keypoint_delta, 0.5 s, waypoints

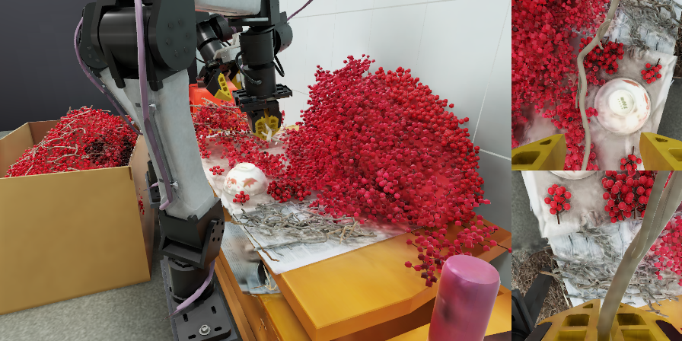R 17 180 638, 9 98 16, 97 -13 20, 2. L -50 131 834, 49 78 -38, -75 15 -64, 46. Camera 368, 0 37 93, 100 1 0

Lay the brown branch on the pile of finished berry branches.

R500500500504499501496501499 L529539487512501513503497508
